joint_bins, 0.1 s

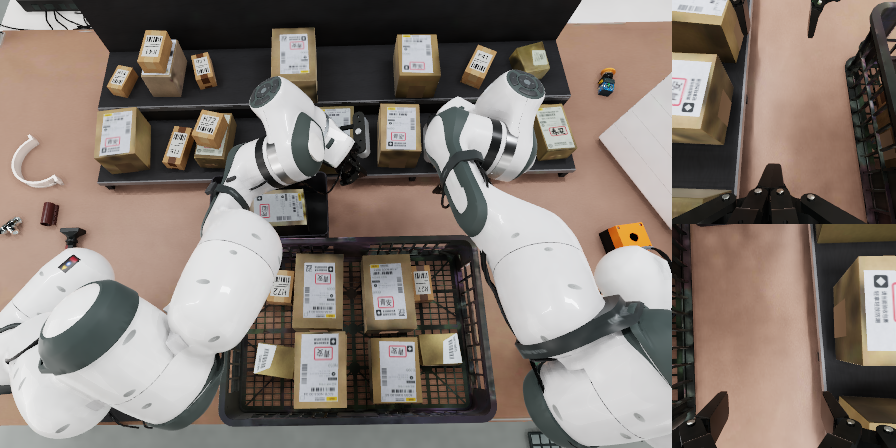R joints -47 -54 83 -142 74 113 -98, 353 -211 157, 0 21 -98, 100 -5 -1, 79. L joints 55 -52 -99 -120 -93 118 91, 353 -25 181, -1 -51 -86, -100 -1 2, 0. Camera -90 32 1040, 34 0 -94, -1 -100 -1

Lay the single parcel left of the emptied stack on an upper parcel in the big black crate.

109 130 136 140 126 127 125 226 145 125 122 143 129 124 128 0
